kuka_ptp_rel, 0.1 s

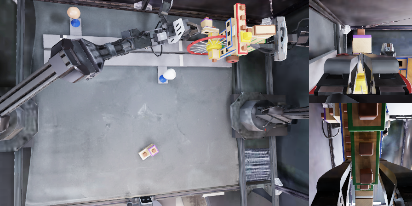R joints -112 1 40 63 94 44, 268 -355 205, -2 95 -30, -100 -2 0, 31. L joints 31 57 -22 21 -37 -107, 329 -197 108, 31 -95 -1, 0 -1 100, 0. Camera -4 197 870, 7 -27 -96, -2 -96 27

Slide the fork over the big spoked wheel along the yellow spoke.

R: PTP_REL {A1 0.00, A2 -0.06, A3 -0.02, A4 -0.01, A5 0.04, A6 0.06}
R: GRIP(0.0)
L: PTP_REL {A1 0.05, A2 0.01, A3 -0.13, A4 0.14, A5 0.10, A6 -0.13}
